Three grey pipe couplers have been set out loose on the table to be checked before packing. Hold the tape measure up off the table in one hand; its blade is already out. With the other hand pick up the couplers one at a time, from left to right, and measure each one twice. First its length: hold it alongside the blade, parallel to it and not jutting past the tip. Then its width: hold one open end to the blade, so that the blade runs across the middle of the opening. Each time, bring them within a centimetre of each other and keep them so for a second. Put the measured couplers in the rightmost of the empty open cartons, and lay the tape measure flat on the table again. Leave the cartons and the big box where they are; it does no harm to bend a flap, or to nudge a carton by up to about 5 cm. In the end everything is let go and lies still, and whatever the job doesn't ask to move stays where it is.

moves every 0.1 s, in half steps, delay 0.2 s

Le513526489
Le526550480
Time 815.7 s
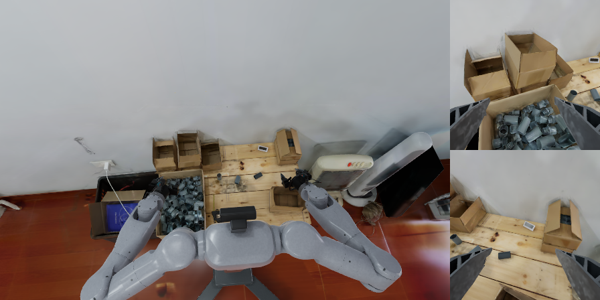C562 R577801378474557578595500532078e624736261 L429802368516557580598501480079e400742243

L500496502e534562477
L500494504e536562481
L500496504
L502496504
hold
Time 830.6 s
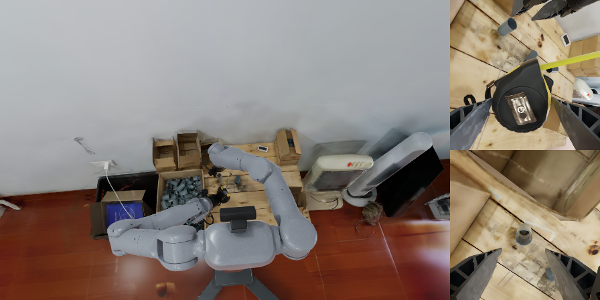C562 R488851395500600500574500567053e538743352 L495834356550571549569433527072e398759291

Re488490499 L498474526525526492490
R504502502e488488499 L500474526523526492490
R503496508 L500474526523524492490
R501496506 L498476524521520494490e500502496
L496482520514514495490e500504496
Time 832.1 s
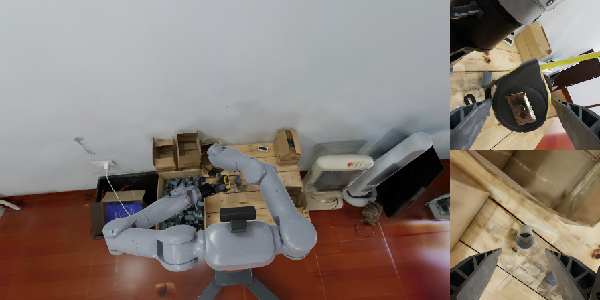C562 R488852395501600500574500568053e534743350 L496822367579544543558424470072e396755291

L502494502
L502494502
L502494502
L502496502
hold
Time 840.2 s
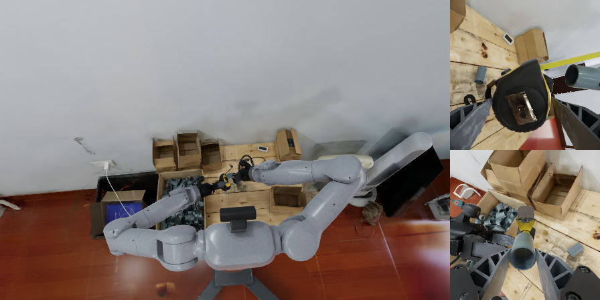C562 R505801373438572530572536560027e605709335 L496821367581539543547412491072e397757291

R487506507518512520490 L500502496474488480490
R485508511520512520490 L500504500474486480490
R483512510518512518490 L500504498476488482490
R483514510515510515490 L500502496479490484490
R487510507509506509490 L500502498487494489490
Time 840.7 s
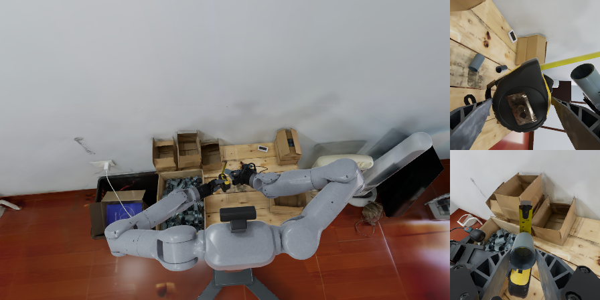C562 R502801377431552551572537559027e606717337 L496821368583534545530406517072e397758290

R489510505507506507490 L500502498491496491490
R487506509509506507490 L500500498489494491490
R487508507507504507490 L502500496491496493490
R489506505505502507490 L502502496492498495490
R493506505504502504490 L502502496492498495490
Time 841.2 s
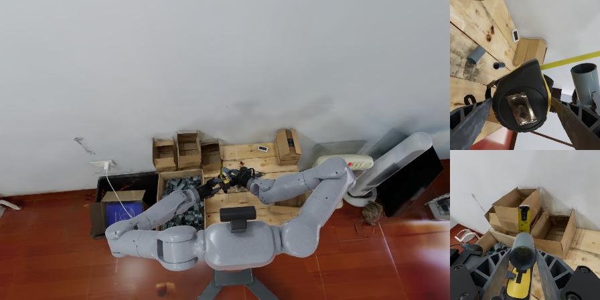C562 R499803379431542559572537559027e602724341 L496821368583531546520406528072e398759289

R493504507506504505490 L500504496492498495490
R491502509508504505490 L500504496492496495490
R491506505504502504490 L500504498492496495490
R494502501 L502502496
L500502496
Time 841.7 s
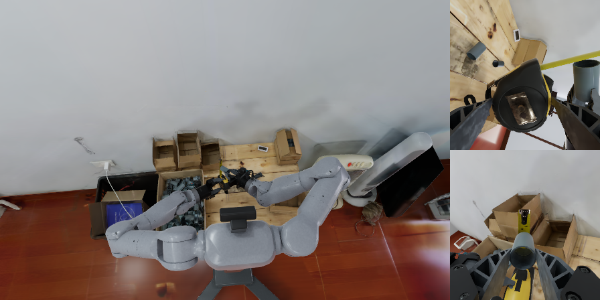C562 R497804381430536562572537559027e599727343 L496821368583530547514407534072e398759289

Re504508496 L500502498
Re504508496
L500504498
hold
hold
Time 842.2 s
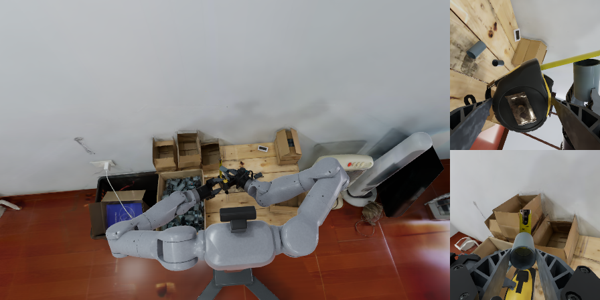C562 R497804381430536562572537559027e599728343 L496821368583530547514407535072e398759289

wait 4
R500500502
R500498504498500498490
R497498506496498496490
R497494508
R497492508
R500496504
R500498504
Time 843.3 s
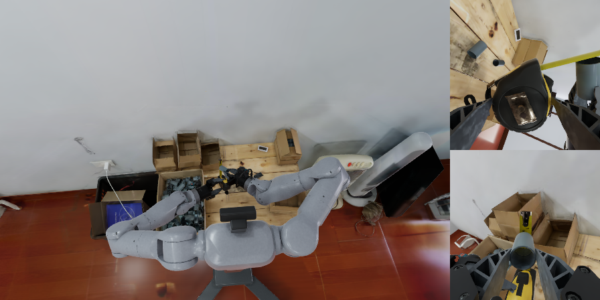C562 R496804381430538561572537559027e600727343 L496821367583530547514407535072e398759289

hold
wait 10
R513496493496502498490
R523494486492504495490
R546498478487506491490
R563504474481508488490
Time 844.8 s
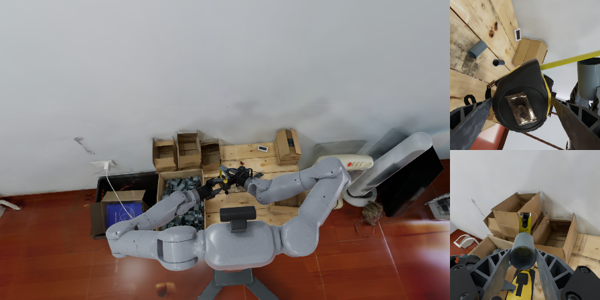C562 R498803380432541561573537557027e602726341 L496821367583530547514407535072e398759289

R558502481485508491490
R558506483487508491490
R564518480483510488490
R568522480481510488490
R543510490491506493490
